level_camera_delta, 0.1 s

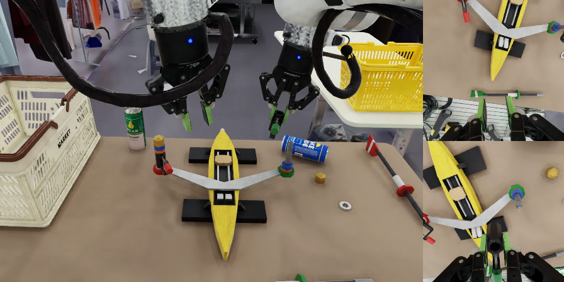R 162 366 653, -17 99 -3, 94 15 -29, 25. L -22 279 479, 14 99 4, 91 -14 38, 31. Camera 585, 1 56 83, 100 -2 0

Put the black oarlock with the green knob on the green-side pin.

R517505503501508491475 L500498492498500509501
